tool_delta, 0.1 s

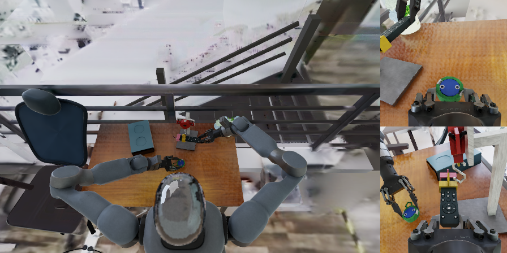R 39 1126 636, -79 62 3, 18 18 97, 37. L -79 1217 518, 71 64 29, 23 18 -96, 52. Camera 1268, -1 84 55, 100 1 0

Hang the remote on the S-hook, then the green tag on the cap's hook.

R497503497499500500463 L496486497498499518459
